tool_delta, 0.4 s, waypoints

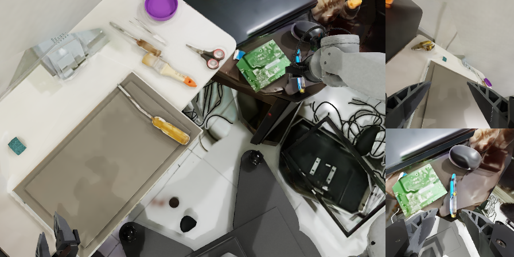R 312 976 430, -1 95 31, 100 0 2, 51. L -305 835 11, -40 37 84, 58 -61 54, 74. Camera 1068, 0 96 27, 100 0 0

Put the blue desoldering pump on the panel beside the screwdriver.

R499509505500500501501 L500500500500500500499
